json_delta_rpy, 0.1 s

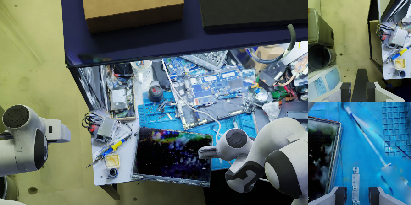R 303 -249 27, 0 0 -100, 0 -100 0, 27. L 335 394 303, 0 3 -100, 0 -100 -3, 19. Camera 10 44 1548, 33 -2 -94, -7 -100 0

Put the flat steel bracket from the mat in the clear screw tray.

{"right": {"position": {"x": -0.4, "y": -0.2, "z": -0.8}, "grip": 0.34}, "left": {"grip": 0.26}}
